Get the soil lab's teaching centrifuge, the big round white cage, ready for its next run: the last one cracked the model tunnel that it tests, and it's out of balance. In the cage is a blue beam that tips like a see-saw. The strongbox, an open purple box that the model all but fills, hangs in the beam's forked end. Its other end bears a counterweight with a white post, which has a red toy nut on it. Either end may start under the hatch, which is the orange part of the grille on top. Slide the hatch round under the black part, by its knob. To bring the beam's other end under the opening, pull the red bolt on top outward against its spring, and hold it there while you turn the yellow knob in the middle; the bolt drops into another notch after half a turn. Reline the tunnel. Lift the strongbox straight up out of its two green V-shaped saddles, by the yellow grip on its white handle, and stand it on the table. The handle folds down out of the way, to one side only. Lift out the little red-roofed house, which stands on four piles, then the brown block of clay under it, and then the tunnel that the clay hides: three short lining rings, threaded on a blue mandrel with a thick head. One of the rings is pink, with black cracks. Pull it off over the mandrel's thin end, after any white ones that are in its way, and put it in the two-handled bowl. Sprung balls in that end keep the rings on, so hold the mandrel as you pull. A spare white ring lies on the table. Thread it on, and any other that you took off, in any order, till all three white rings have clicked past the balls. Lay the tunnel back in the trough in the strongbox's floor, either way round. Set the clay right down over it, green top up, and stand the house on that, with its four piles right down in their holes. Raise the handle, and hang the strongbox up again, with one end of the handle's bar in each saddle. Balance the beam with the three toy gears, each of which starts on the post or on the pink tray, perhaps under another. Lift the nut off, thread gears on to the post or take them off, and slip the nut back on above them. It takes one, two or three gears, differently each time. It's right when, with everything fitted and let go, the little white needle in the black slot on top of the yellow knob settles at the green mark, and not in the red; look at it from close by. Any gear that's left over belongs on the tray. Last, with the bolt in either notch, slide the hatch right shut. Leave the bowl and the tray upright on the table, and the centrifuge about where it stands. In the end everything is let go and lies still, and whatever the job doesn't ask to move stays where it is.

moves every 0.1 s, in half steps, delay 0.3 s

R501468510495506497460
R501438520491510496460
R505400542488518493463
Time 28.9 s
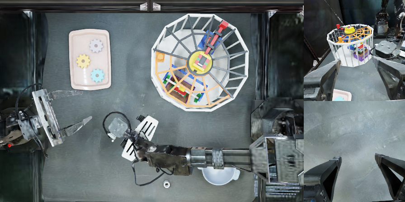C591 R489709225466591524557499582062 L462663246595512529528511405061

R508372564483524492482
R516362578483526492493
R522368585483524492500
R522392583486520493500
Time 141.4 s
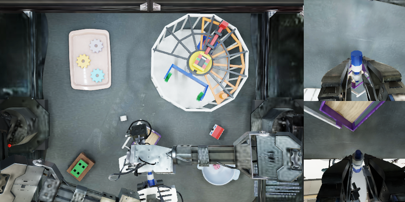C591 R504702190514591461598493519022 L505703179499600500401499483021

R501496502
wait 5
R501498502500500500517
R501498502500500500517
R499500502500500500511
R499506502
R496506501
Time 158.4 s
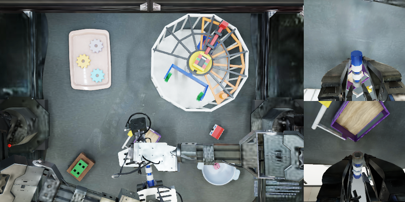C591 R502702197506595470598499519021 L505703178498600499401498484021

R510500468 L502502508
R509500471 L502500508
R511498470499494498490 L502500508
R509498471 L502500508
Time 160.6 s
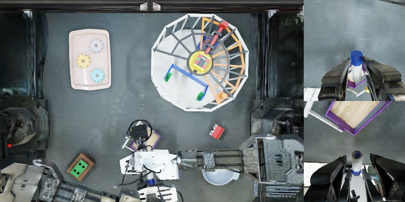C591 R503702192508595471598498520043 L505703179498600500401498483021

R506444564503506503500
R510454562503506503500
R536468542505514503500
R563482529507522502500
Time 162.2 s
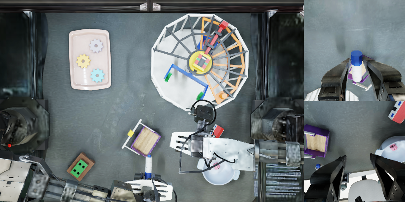C591 R537693211496599484597500478043 L502701186500600500400500508021

R579534519510522497500 L484508541502526501490
R581538516510522497500 L484510543502524501490
R576540515510520497500 L483512539502524501490
R569538513508518498500 L485514537500520500490
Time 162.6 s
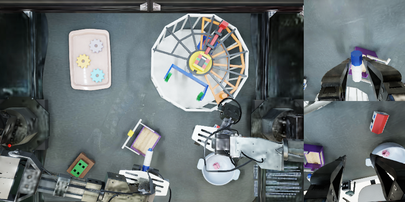C591 R551696215492599490592504462043 L501701192502600500403502525021

R553534511507512496500 L485514531501516502490
R533534506505506495500 L486518533501518502490
R517534502503502495500 L484522533501520502490
R510532499 L484522533501518502490
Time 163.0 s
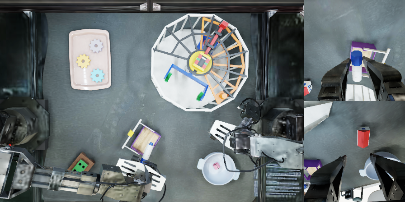C591 R562700218490599496586507449043 L499702197503600500408502540021

R508530500502500493500 L485520529501516502490
R510526499502500493500 L489522520501510504490
R510520499502498493500 L493524512
R510518499502498491500 L492528510501502504490
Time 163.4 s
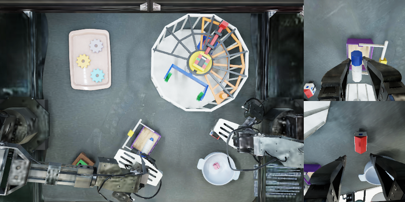C591 R564703219489599498584508447043 L498703202503600499414503551021

R510518499502498491500 L492534510
R510516497500498494500 L493534512501502504490
R508516498500498494500 L491532513502502506490
R508512498 L488528509502502508490
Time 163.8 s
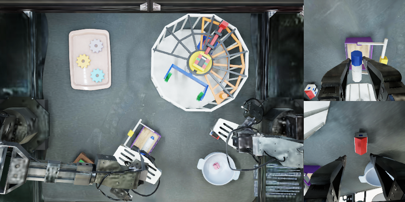C591 R564704219489599498584508447043 L498705203505600499416504555021

R504508499 L488526509502500508490
R504504499 L488528509502500508490
L490526509502500508490
L488526509502500508490
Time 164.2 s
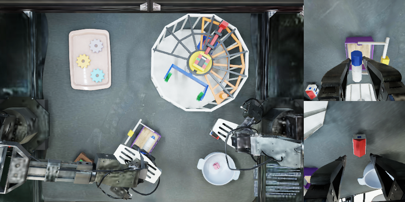C591 R565706219491600498585507447043 L499705203506600499417505556021

L491520506
L495512503
L499506502
L497504503
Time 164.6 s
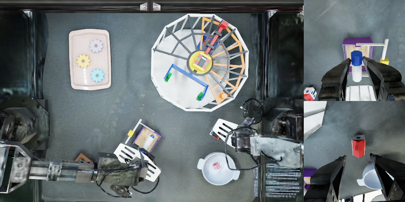C591 R565706219492600498585506447043 L498708204503600500417503556021

L500502500
hold
hold
hold
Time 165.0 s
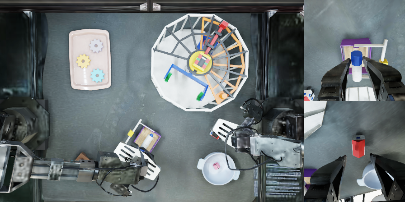C591 R565706219492600498585506447043 L497709204502600500417502556021

hold
R502518501500500494500
R505534503501500487500
R507536502501500487500
R503532503501500489500
R503528503500500492500
R501524502
R501520502501502496500
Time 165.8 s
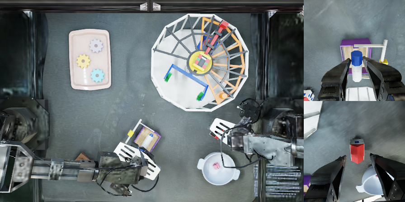C591 R566711219498600499585501447043 L497709205502600500417502556021

R501516502
R502516501501500496500
R502516501
R500516500501500496500
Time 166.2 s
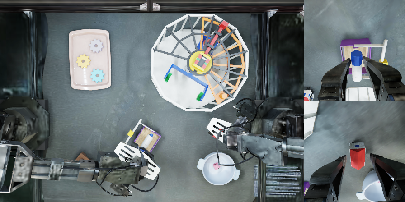C591 R566715219502600499585498448043 L497709205502600500417502556021

R500512500
R502506499
hold
hold
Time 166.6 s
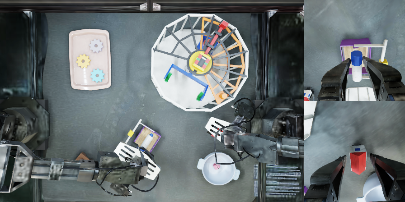C591 R566718219504600500585497448043 L497709205502600500417502556021

hold
L500504500500498500490
L500510500
L500514500501496502490
L498518501
L498520501
L498520501501500504490
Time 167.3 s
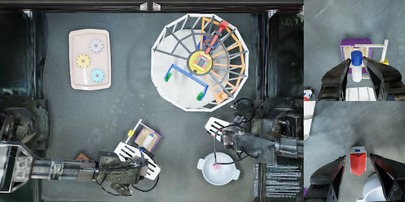C591 R566718219504600500585496448043 L497709205502600500417502555021

L496522501
L496524501
L498520501501498504490
L496520499
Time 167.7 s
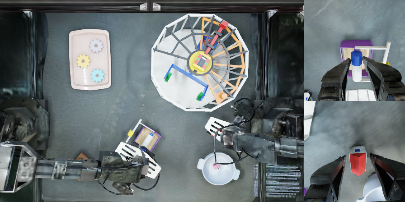C591 R566718219504600500585496448043 L497712205501600500416501555021

L498520501
L499520498
L499518498
L498520499
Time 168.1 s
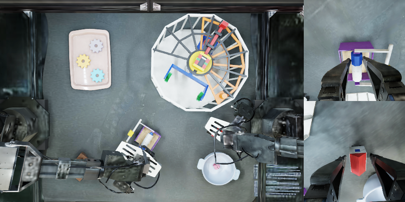C591 R566718219504600500585496448043 L497715205500600501416499554021

L496522499499500504490
L494524500
L494518502
L496512501
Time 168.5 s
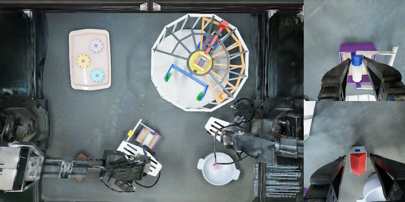C591 R566718219504600500585496448043 L498717205500600501416499554021

L496508501
L496508501
L496506501
L496506501
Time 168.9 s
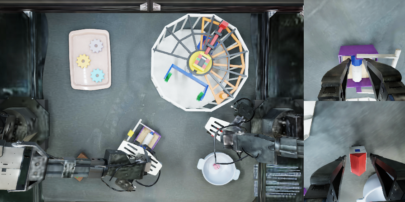C591 R566718219504600500585496448043 L498719204499600501416499554021

L496504501
L496502501
hold
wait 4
L502500499500500500514
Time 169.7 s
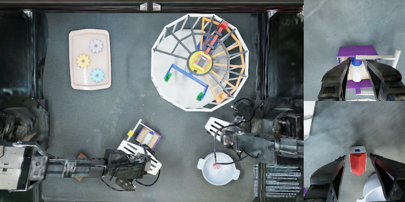C591 R566718219504600500585496448043 L497720204498600500416498554021

L501500502500500500513
L502500499500500500510
hold
hold
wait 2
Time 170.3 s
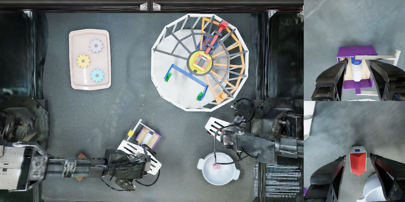C591 R566718219504600500585496448043 L497720204498600500416498554032

hold
L502476499499500496500
L502452499498500492500
L479428491497502490500
L454416483497504490500
L431432474498504494500
L421450467499506498500
L423464464499506498500
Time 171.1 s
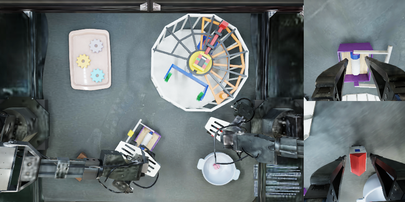C591 R566718219504600500585496448043 L495713205501600500416501554032

L421478467498506499500
L420486469
L420492471498504501500
L418498470500506500500
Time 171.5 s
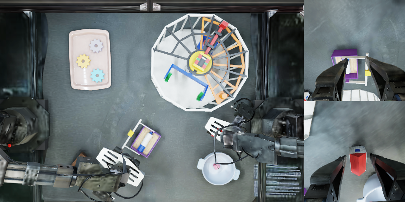C591 R566718219504600500585496448043 L483705200503600499417503556032

L417502468499506498500
L419502467499506498500
L420504471500506500500
L416506472500506500500
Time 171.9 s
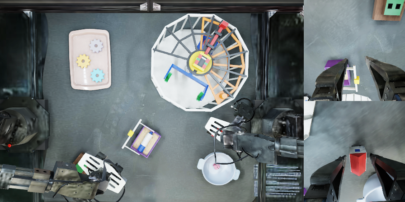C591 R566718219504600500585496448043 L470703196503600498419504558032

L419508474
L425508474498506501500
L434508478498506501500
L444508482
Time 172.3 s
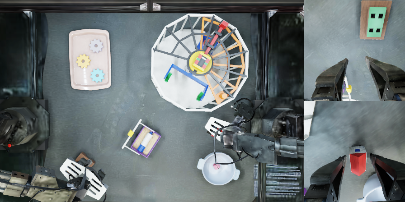C591 R566718219504600500585496448043 L457703191504600497420505560032

L453508485
L460508488501504502500
L469508492
L478514495
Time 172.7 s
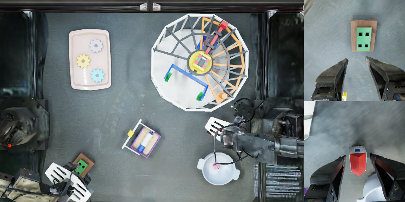C591 R566718219504600500585496448043 L446704187505600496421506562032

L484518496
L487522497
L489524499
L487526499503502503500
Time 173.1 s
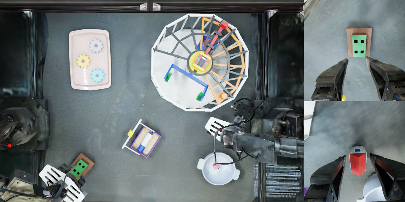C591 R566718219504600500585496448043 L442704186505600495422507563032

L487524499505502505500
L490516501
L492512500
L492510500
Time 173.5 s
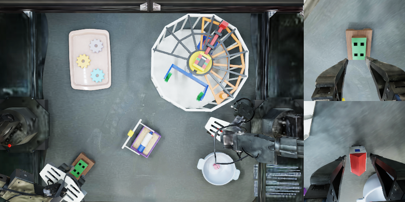C591 R566718219504600500585496448043 L442707185505600495422507563032

L494510500
L494510502
L494506502
L496504501
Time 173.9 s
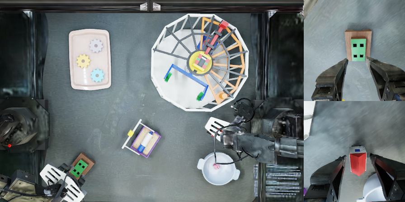C591 R566718219504600500585496448043 L441708185504600496423506563032

L496504501
L498502501
hold
hold
